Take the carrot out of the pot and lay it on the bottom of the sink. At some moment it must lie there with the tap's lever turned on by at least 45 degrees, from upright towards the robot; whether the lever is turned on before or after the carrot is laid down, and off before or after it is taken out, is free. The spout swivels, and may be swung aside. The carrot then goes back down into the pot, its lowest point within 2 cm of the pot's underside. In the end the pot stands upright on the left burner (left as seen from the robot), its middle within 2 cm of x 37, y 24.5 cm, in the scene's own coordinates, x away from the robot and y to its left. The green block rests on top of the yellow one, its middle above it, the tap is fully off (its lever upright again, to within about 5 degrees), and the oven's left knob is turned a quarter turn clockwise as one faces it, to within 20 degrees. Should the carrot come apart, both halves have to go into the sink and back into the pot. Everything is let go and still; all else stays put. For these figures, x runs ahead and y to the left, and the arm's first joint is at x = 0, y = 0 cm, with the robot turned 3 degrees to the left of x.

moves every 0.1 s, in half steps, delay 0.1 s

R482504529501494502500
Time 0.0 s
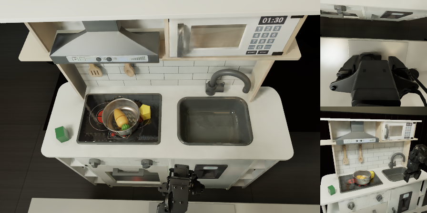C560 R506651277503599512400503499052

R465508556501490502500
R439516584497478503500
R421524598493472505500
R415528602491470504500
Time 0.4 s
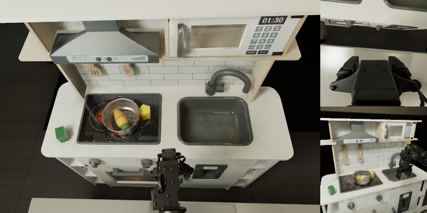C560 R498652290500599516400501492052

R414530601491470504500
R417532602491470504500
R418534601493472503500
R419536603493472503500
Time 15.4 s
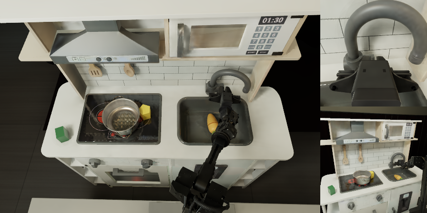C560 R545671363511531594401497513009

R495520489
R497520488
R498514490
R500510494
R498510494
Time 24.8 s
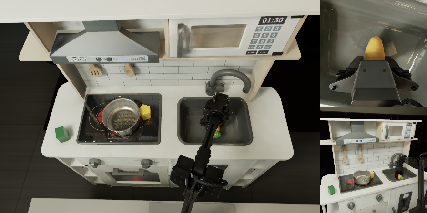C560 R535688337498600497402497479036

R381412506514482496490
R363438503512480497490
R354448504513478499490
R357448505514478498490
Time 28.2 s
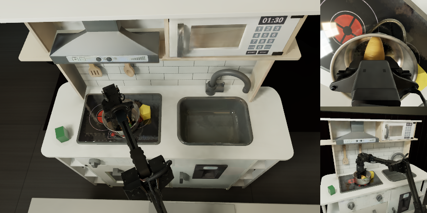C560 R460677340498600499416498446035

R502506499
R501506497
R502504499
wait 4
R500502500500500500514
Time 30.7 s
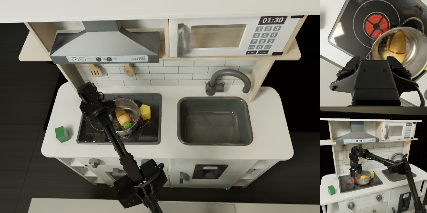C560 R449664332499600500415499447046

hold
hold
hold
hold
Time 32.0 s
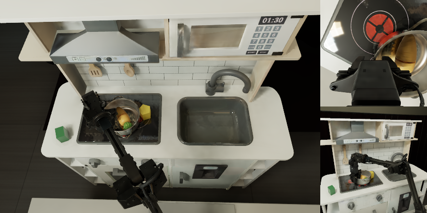C560 R448674332498600499415498447030

hold
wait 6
R500500500500500500470
R500500500502500499470
R500500500500500500485
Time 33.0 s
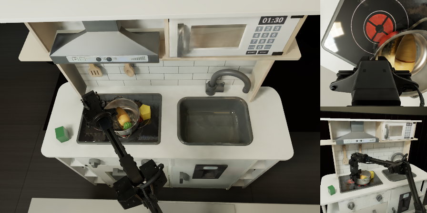C560 R448673332498600500415498447011

R500502500500500500493
R500504500500500500493
R500502500500500500493
R494494496
R491484493
R491472495500500500493
R492466497
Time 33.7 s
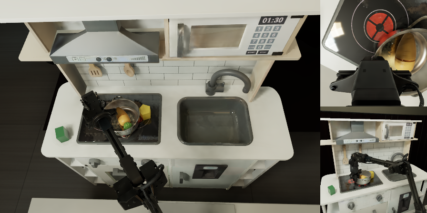C560 R448673331499600498415498447007

R494472502
R497486503
R499492503
R498492501
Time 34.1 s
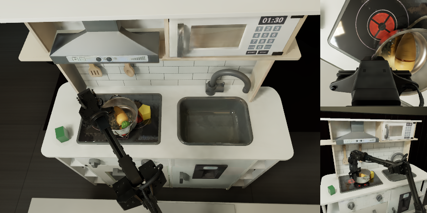C560 R447669331499600499415498447007

R498492501
R499492503
R501494502
hold
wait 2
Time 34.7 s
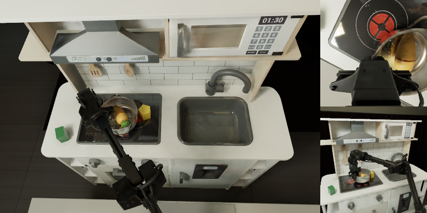C560 R447669331498600499415498447007

R474506506497488499493
R449512513497476497493
R432520513499464498493
R430530508497458497493
R455538506497472499493
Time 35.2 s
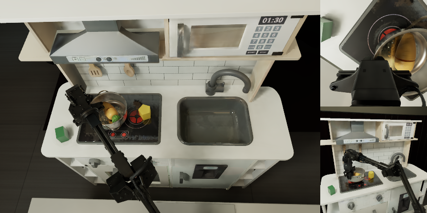C560 R438668334498600499425498434007

R479546502500486500493
R494528500500494500493
R502510499
R504510500
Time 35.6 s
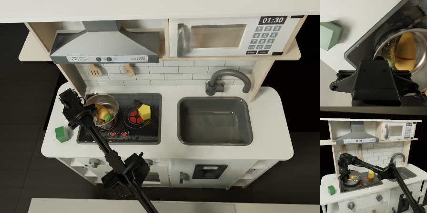C560 R433673334498600499431498427007

R502508499
R502508499
R504508500
R502506499
R500504500
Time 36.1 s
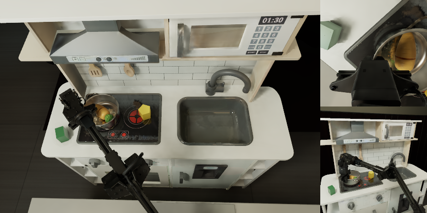C560 R434673334498600499432498427007

hold
hold
R500500500500500500523
R500502500500500500523
R500502500500500500516
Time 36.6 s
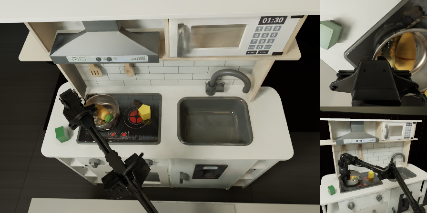C560 R434673334498600499432498427020

hold
hold
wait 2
R496470500508504499500
R488440498514508496500
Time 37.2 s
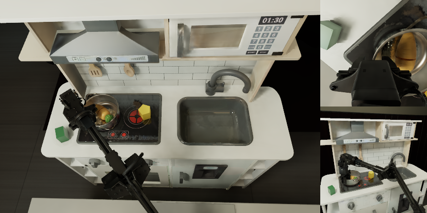C560 R434673334498600499432498427029

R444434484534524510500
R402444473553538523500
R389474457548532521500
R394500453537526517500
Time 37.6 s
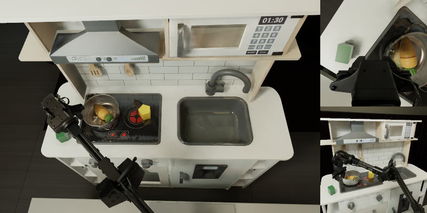C560 R422665333492597524417507445029

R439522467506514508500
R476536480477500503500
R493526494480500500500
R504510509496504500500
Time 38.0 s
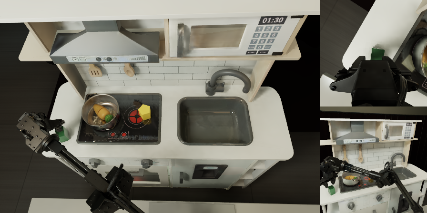C560 R410667325488595528412504452029

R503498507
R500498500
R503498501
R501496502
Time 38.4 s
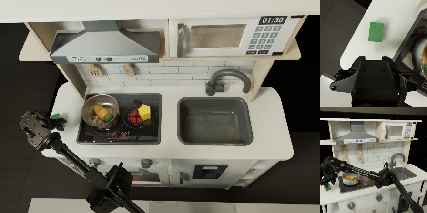C560 R410668326489596527412504453029

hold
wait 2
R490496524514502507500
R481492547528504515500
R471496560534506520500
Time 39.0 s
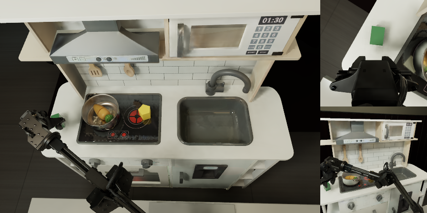C560 R408667328484593532412502452029

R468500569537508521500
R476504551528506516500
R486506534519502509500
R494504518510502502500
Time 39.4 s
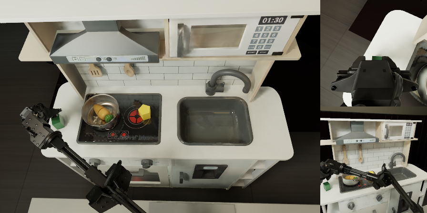C560 R402666339472580553410498456029

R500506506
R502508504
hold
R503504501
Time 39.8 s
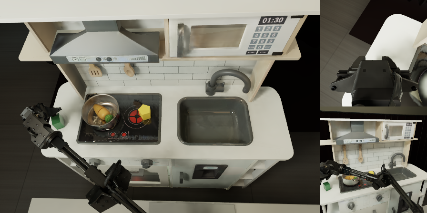C560 R401667341472579554410498456029

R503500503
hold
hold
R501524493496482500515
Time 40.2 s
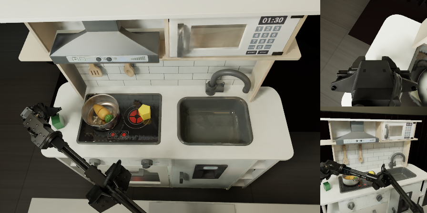C560 R402666341473579555410499456029

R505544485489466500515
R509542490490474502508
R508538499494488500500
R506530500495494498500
